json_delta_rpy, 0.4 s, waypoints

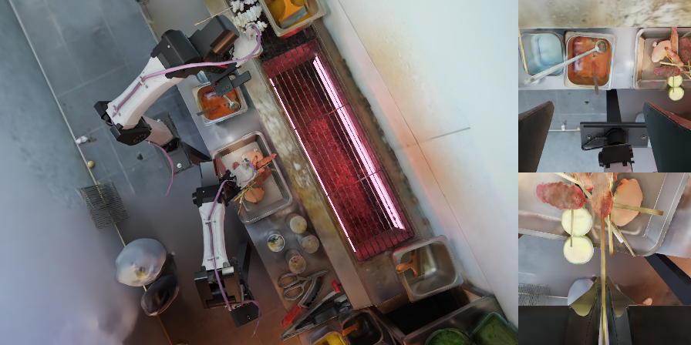R 133 41 193, 41 -2 -91, 25 -96 13, 4. L 270 333 450, 45 0 -89, -1 -100 -1, 87. Camera 221 12 1364, 2 4 -100, 91 -42 0

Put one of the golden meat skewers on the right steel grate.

{"right": {"position": {"x": 2.6, "y": 6.5, "z": 12.8}, "rotation": {"roll": 2.2, "pitch": -0.9, "yaw": -0.5}, "grip": 0.00}, "left": {"position": {"x": 0.1, "y": 0.0, "z": 0.1}}}
